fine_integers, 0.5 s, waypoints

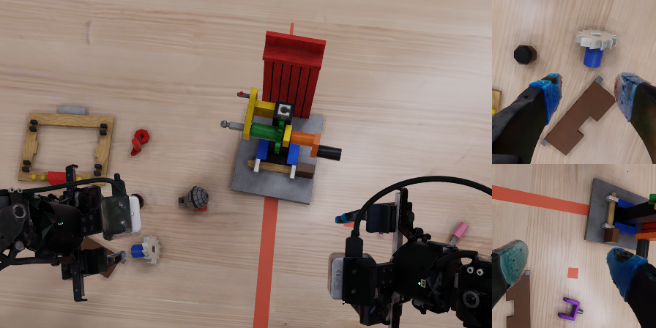R 212 -87 159, 31 61 -73, 91 5 42, 59. L 220 193 75, 16 -43 -89, -97 -24 -5, 39. Camera 45 9 909, 33 3 -94, 9 -100 0
21244,-8668,15926,-17600,-21485,-10733,5928,21980,19250,7476,22156,-17606,5879,3870

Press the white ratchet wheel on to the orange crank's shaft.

21232,-8640,15972,-17607,-21477,-10760,6048,21275,19083,6345,21755,-18757,5028,3894
